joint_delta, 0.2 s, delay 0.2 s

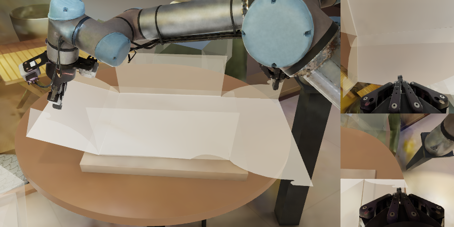R joints 116 -103 136 -118 -98 -60, 239 -80 97, -1 -14 -99, -100 7 0, 0. L joints 64 -34 49 -124 -95 -22, 871 8 82, 27 -22 -94, 10 98 -20, 0. Camera 589 906 604, -3 -85 -52, -100 3 1

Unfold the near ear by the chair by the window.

R444461533503500445499 L491526479505541497499
